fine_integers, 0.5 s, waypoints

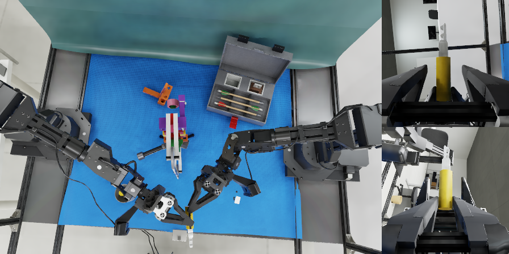R -222 -34 336, -86 51 -1, -8 -11 99, 17. L -251 -27 333, -48 -87 -13, 8 11 -99, 45. Camera -195 -21 1047, 25 1 -97, 8 -100 1
-22179,-3393,33593,10484,-15662,-16750,1723,-25125,-2689,33335,-5500,-20779,18276,4464

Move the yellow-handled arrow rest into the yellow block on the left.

-22186,-3405,33580,10509,-15668,-16755,0,-25193,-2692,33459,-5454,-20737,18243,0
